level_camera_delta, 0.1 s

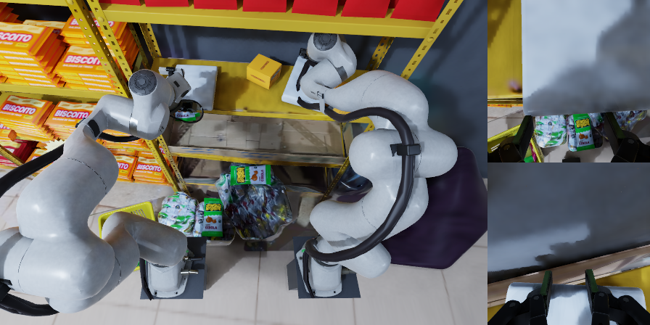R 308 752 898, 19 75 64, 96 0 -28, 44. L -233 777 644, 3 88 48, 100 0 -6, 86. Camera 791, 1 88 47, 100 -1 0

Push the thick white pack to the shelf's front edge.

R477503495500491500501 L497498518501505500499
